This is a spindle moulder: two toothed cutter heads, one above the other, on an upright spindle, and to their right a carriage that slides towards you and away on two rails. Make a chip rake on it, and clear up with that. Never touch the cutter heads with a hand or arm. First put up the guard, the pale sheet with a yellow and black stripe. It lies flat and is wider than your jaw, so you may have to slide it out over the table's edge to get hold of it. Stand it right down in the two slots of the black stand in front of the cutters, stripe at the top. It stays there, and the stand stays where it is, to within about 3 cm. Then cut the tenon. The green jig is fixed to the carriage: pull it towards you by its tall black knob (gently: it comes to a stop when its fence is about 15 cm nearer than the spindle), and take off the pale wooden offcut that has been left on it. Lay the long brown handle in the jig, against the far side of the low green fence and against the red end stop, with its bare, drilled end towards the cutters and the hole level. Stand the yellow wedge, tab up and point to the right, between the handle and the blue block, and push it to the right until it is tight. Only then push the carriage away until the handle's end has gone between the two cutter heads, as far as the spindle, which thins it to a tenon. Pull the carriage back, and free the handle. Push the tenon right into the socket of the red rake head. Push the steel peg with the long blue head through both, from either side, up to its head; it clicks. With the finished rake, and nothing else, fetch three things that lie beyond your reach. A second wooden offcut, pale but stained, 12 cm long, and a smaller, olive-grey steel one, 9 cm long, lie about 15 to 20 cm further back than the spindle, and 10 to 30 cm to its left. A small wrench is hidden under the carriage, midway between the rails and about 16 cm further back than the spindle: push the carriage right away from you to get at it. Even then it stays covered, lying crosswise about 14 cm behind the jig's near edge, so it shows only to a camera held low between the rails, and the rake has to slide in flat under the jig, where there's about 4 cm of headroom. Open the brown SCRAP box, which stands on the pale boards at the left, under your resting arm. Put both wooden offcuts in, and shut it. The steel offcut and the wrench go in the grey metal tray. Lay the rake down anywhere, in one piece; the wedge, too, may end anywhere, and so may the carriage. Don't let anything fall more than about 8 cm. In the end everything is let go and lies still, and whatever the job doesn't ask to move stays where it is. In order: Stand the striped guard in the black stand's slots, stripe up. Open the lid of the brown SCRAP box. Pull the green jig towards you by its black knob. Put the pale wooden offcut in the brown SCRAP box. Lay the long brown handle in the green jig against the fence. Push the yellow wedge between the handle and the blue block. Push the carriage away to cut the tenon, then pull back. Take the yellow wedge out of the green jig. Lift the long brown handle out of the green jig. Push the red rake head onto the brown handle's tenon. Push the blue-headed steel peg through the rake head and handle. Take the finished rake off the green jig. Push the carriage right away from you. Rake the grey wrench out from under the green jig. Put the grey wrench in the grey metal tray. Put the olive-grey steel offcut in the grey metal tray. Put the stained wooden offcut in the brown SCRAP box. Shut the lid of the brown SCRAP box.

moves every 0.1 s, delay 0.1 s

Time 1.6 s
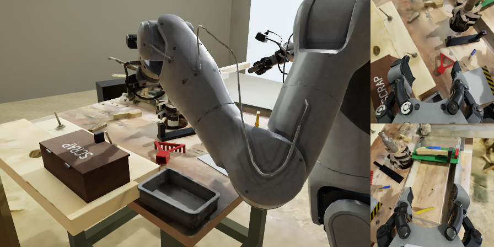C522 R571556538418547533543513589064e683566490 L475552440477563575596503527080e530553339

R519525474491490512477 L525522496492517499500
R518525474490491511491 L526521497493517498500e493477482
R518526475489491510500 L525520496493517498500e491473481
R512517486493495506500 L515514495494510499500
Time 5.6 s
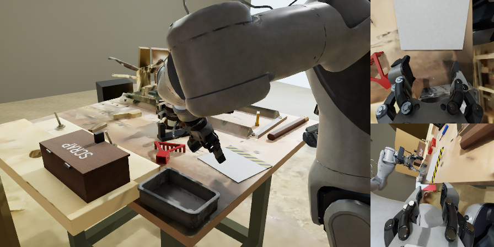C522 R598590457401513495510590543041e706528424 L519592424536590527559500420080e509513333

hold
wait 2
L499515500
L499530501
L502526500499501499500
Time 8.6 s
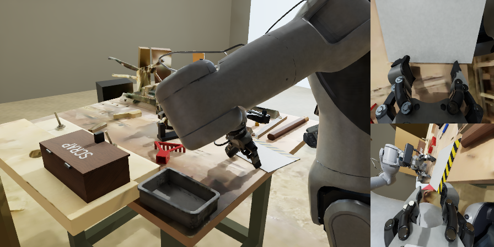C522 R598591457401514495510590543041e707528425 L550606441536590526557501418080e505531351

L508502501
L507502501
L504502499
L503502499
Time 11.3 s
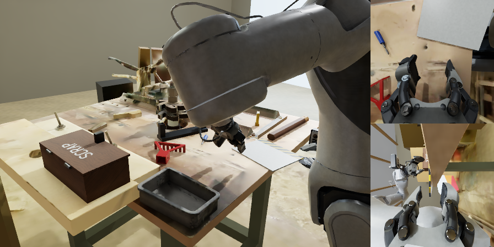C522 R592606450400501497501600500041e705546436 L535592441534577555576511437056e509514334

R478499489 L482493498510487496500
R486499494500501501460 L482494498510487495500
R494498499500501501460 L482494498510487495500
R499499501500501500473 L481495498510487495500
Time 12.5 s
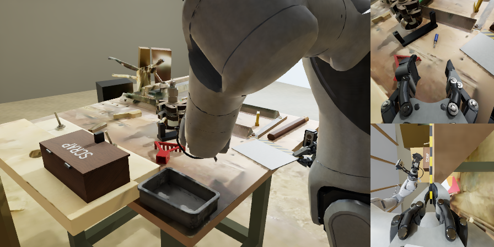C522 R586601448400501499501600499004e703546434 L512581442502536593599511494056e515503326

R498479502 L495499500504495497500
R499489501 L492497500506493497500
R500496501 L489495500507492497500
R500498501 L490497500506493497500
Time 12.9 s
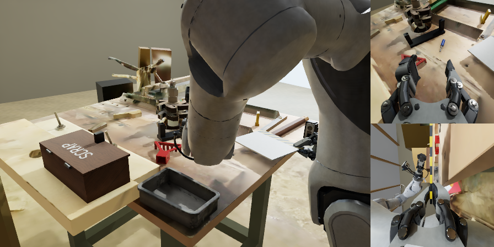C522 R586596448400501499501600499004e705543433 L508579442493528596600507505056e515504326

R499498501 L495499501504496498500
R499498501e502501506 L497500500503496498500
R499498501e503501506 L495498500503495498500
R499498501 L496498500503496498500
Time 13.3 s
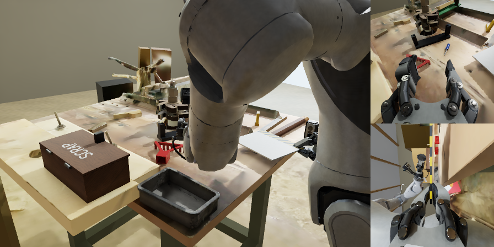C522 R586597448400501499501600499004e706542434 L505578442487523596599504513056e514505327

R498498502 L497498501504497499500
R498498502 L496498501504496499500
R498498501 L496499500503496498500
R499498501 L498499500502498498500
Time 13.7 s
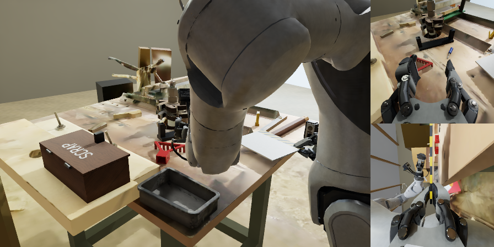C522 R586597448400501499501600500004e706543435 L503576442482518597598501518056e514506327

R499498501
R499498502
R499498502
R499498501
R499498501
R499498502
R499498502
R499498501
R499498501
R498498502
R498498502
R499498501
R499498501
R485486515505497499497
R471474528510493498497
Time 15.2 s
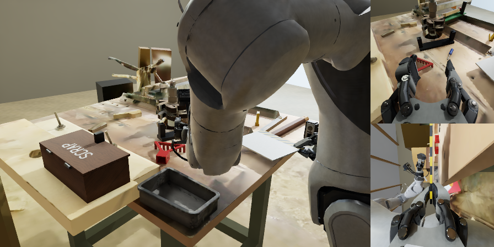C522 R585597449400504496504600501004e706544437 L503577442482518597598501519056e514507327

R464464535513492500497
R465466532513492500497
R469470527514491500497
R471471523515490500497
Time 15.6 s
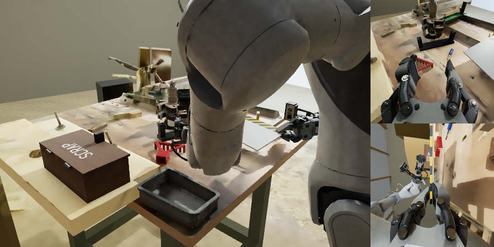C522 R571586461402509485506598519004e703553446 L503577442482518597598501519056e514507327

R473475519516490499497
R474475517517490499497
R475476516516489498497
R475475516516489499497
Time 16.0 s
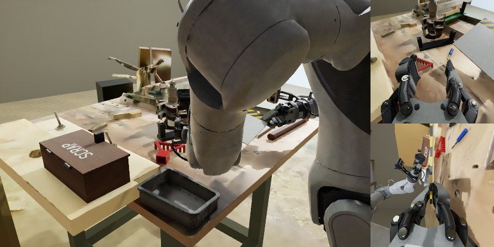C522 R562579467406519473507592540004e696563459 L503577442482518597598501519056e514507327

R474475516517489499497
R474476516516489499497
R474476516516490499497
R475479516516490498497
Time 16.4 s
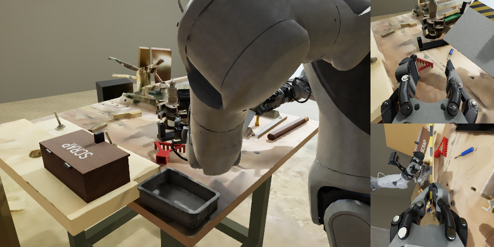C522 R552571473412530464503581559004e682571477 L503577442482518597598501519056e514507327

R476479515516489499497
R476479516516490499497
R476481515516490498497
R476481514516489498497
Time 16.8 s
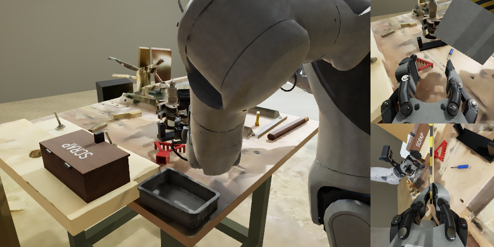C522 R544565478420543458496566575004e665571494 L503577442482518597598501519056e514507327

R477482514516490498497
R477481513516490498497
R477482511515489498497
R477482510515489498497
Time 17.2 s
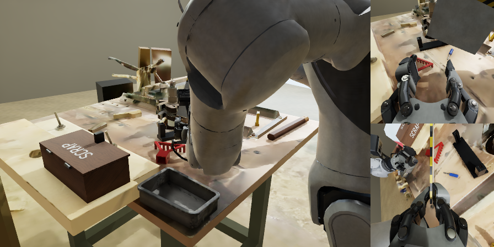C522 R535561483429556457486548586004e649565508 L503577442482518597598501519056e514507327

R478484510515490498497e466465534
R479484509515490498497e470460534
R481488512517490497497
R481487511516490497497
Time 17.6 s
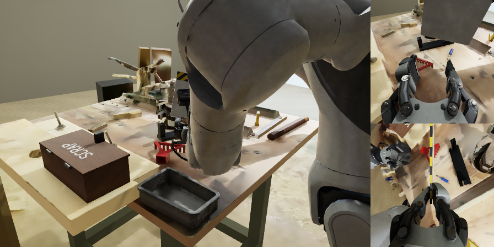C522 R528557487439569461475530592004e635552519 L503577442482518597598501519056e514507327

R479486508515489497497e469461516
R479486508515489497497e471457515
R480486510516490497497
R480486508515490497497
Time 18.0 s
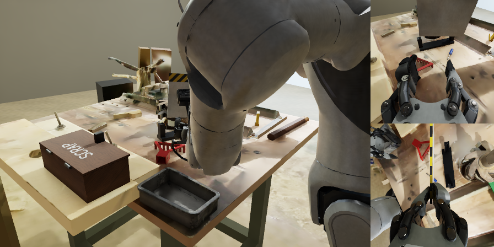C522 R521553491448580468462511592004e623538524 L503577442482518597598501519056e514507327

R480490509512491498497e478465503
R483495511508494499497e486467505
R489497512506497499497
R492500508
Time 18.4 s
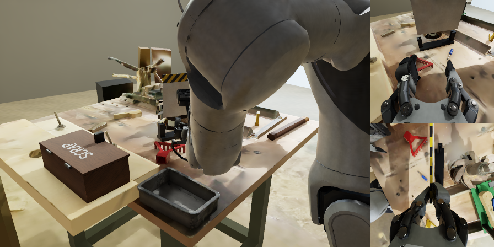C522 R514552496453585475453501588004e616528525 L503577442482518597598501519056e514507327

R494502506
R495503506e503483506
R495501505e504479508
R497501510
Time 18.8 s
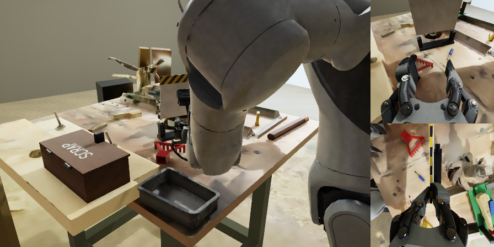C522 R512554497454585474452501588004e616524526 L503577442482518597598501519056e514507327

R497500508
R497501504
R497500504e502487503
R497500503e502484504
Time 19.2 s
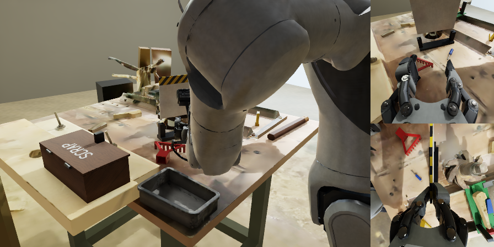C522 R511555499454585474452501588004e616521526 L503577442482518597598501519056e514507327

R499499505
R499498502
R499497499
R499497499
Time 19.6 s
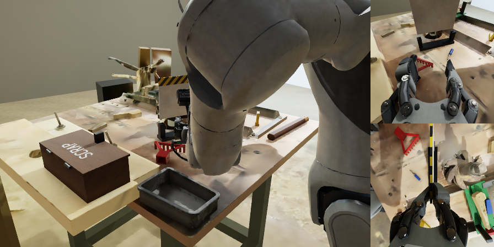C522 R511555501454585475453500588004e617518527 L503577442482518597598501519056e514507327

R499497499
R499497499
R500498499
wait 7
R501503500
R502506501
R504509502
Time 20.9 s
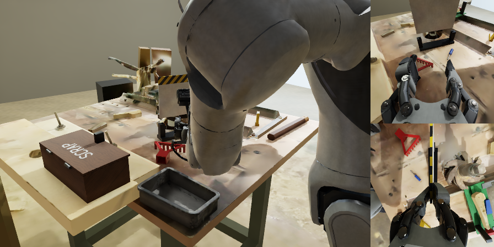C522 R511555500453585475453500588004e617518527 L503577442482518597598501519056e514507327

R504510502499500499497
R503507501e503493502
R501504501e501492502
R501502504
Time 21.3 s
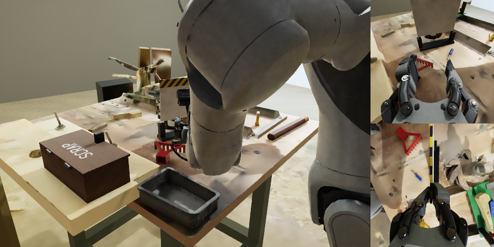C522 R512557500454585473452502588004e618518528 L503577442482518597598501519056e514507327

R500504502
R500506502
R501507501
R501508501
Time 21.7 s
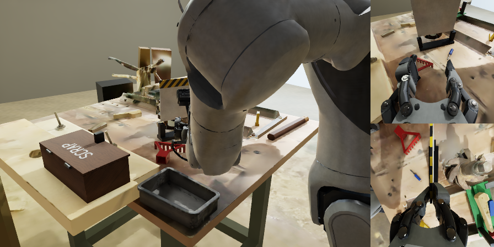C522 R512558501453585474452501588004e619517528 L503577442482518597598501519056e514507327

R501509501
R501508501e500496501
R501506501e500495501
R502504502
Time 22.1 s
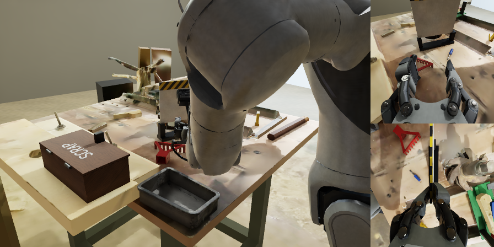C522 R512560500453584473453501588004e619517528 L503577442482518597598501519056e514507327

R502503501
R502503501
R501503501
R501503501
R502503501
R502503501
R501503501
R501503501
R501503501
R501503501
R501503501
R501500501
R501497500500500501497
R502498501
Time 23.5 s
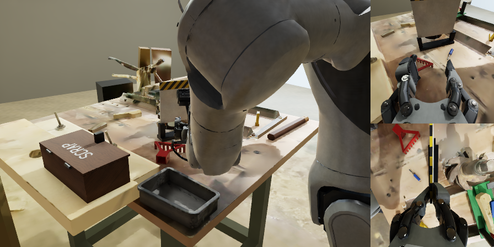C522 R512560501454585474452501588004e619516529 L503577442482518597598501519056e514507327

R504498502
R502499502
R500499500
R499500499500500500497
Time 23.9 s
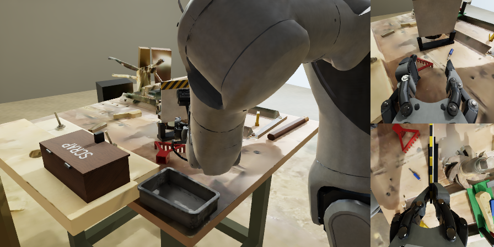C522 R513560501453584474453501588004e620516529 L503577442482518597598501519056e514507327

R499501499
R498502498500500499497
R498503498501500498497
R498502498
hold
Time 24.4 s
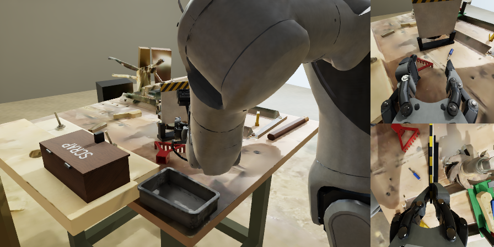C522 R513561501455586475453501588004e619516529 L503577442482518597598501519056e514507327

hold
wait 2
R499508500
R499515500
R501516500
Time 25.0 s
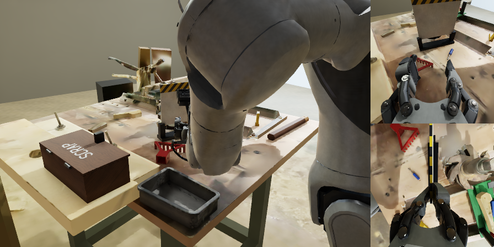C522 R512564501455586475453500588004e619517528 L503577442482518597598501519056e514507327

R501513500
R500511500
R501511500
R501509500
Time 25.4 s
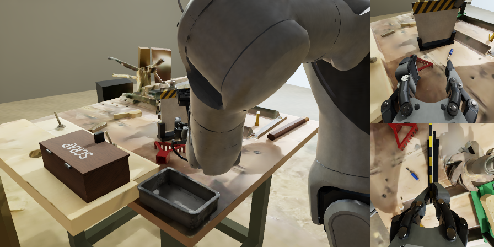C522 R512568501455586475453501588004e619519528 L503577442482518597598501519056e514507327

R501508500
R500505500
R500505501
R500506501
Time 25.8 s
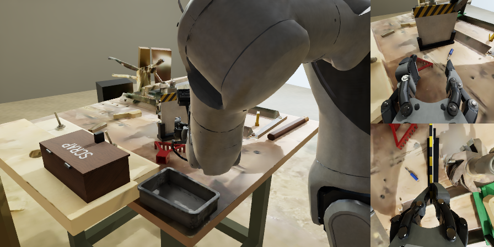C522 R512570501455586475453501588004e619520528 L503577442482518597598501519056e514507327

R501507500
R501505500
R500502500
R500501500499500501531
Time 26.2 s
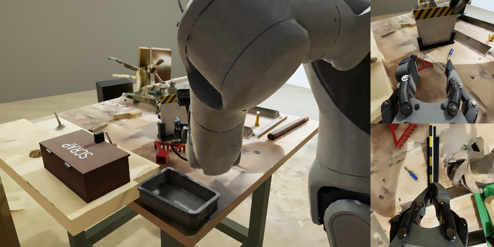C522 R512572501455586475453501588004e619521528 L503577442482518597598501519056e514507327

R500501500499500501531
R501502501500500500522
R501501501500499500506
hold
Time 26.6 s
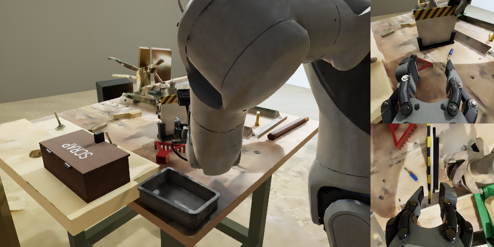C522 R512572501455585474452501588033e619521528 L503577442482518597598501519056e514507327

hold
hold
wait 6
R513495506 L489495492499495500500
R525489513 L479490483499491500500
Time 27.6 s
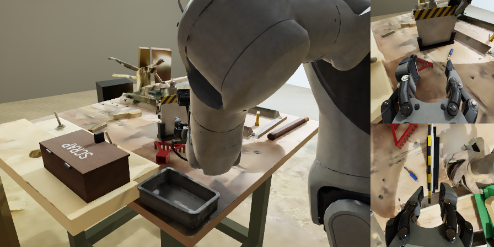C522 R514571501455585474452501588033e622521529 L501576441479518596598500521056e515505327

R531486518 L475487479498490500500
R518490512 L486493487498494499500
R515493512500503501500 L485491487499494500500
R519493513500504503500 L478487482499491500500
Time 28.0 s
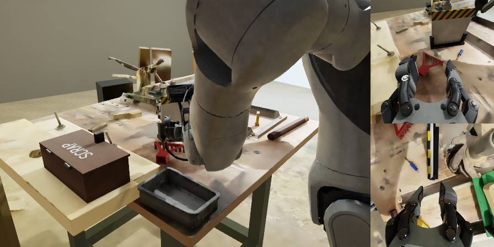C522 R523568507454585474453501588033e631520532 L493572435469520593595500532056e517498325

R521492517500505503500 L474486479498490500500
R517497517500508504516 L474488480498490499500
R512499517499510507516 L472489480498489500500
R512501515499510506510e527511501 L474490482499490500500
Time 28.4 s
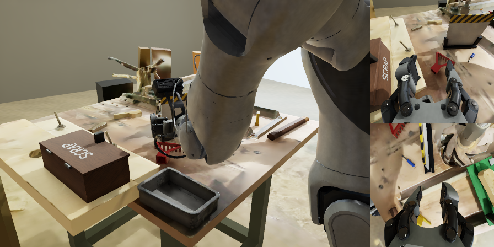C522 R529565514445581479463499593047e642521534 L482567426455523586588500547056e520491323

R512502516499510506500e526510500 L473492483499491500500
R511501515499510507500 L470493483499491500500
R512502516499510505500 L470494483498491500500
R511501515499510505500 L469495485499491500500
